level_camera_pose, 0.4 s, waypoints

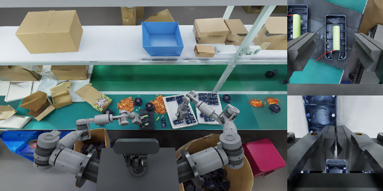R 322 1396 636, 0 100 0, -27 0 96, 3. L -7 1369 588, 45 88 14, 32 0 -95, 56. Camera 1439, -1 84 54, 100 1 0
R580849409500600500473500596003 L498842397545588514532500405056

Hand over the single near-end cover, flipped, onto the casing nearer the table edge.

R581838410500600500473500596000 L498842397544588514532500405059
